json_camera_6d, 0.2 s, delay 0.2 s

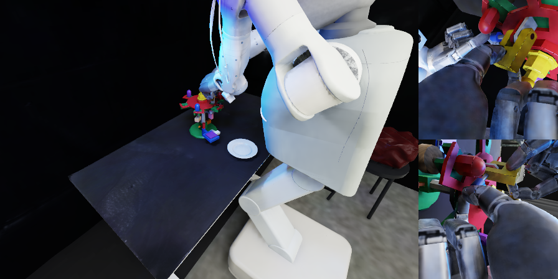R 31 -243 997, -4 95 -32, 57 -24 -79, 0, tips -39 -91 193, -39 -95 193, -26 -75 100, -5 -78 93, 13 -85 83. L 17 -227 926, 11 24 96, -99 -6 13, 11, tips -39 85 192, -40 105 193, -25 77 99, -4 79 94, 15 84 84. Camera 622, 0 -79 -62
{"right": {"position": [0.031, -0.243, 0.997], "rotation": [0.822, 0.209, 0.529, 0.568, -0.241, -0.787], "gripper": 0.000, "thumb": [-0.039, -0.091, 0.193], "index": [-0.039, -0.095, 0.193], "middle": [-0.026, -0.075, 0.100], "ring": [-0.005, -0.078, 0.093], "little": [0.013, -0.085, 0.083]}, "left": {"position": [0.017, -0.227, 0.926], "rotation": [-0.089, 0.968, -0.234, -0.990, -0.061, 0.125], "gripper": 0.011, "thumb": [-0.039, 0.085, 0.192], "index": [-0.040, 0.105, 0.193], "middle": [-0.025, 0.077, 0.099], "ring": [-0.004, 0.079, 0.094], "little": [0.015, 0.084, 0.084]}}

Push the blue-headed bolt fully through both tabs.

{"right": {"position": [0.028, -0.240, 0.993], "rotation": [0.821, 0.194, 0.537, 0.570, -0.237, -0.787], "gripper": 0.000, "thumb": [-0.039, -0.090, 0.194], "index": [-0.039, -0.095, 0.193], "middle": [-0.026, -0.076, 0.100], "ring": [-0.005, -0.078, 0.093], "little": [0.013, -0.085, 0.083]}, "left": {"position": [0.015, -0.228, 0.926], "rotation": [-0.075, 0.969, -0.235, -0.991, -0.046, 0.126], "gripper": 0.000, "thumb": [-0.040, 0.085, 0.192], "index": [-0.040, 0.105, 0.193], "middle": [-0.025, 0.077, 0.099], "ring": [-0.004, 0.079, 0.094], "little": [0.015, 0.084, 0.084]}}
